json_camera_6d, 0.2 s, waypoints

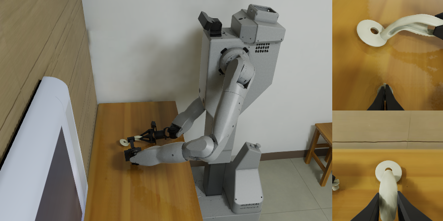R -159 174 2029, -99 14 -3, -10 -56 82, 21. L -215 257 1941, -25 -3 97, 96 -17 24, 2. Camera 1343, 0 -83 -56
{"right": {"position": [-0.159, 0.174, 2.029], "rotation": [-0.100, -0.816, -0.569, -0.103, -0.560, 0.822], "gripper": 0.021}, "left": {"position": [-0.215, 0.257, 1.941], "rotation": [-0.156, -0.985, -0.069, 0.956, -0.168, 0.239], "gripper": 0.002}}

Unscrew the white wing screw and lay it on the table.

{"right": {"position": [-0.159, 0.174, 2.027], "rotation": [-0.103, -0.815, -0.571, -0.114, -0.560, 0.820], "gripper": 0.049}, "left": {"position": [-0.217, 0.259, 1.942], "rotation": [-0.148, -0.987, -0.066, 0.958, -0.159, 0.237], "gripper": 0.018}}
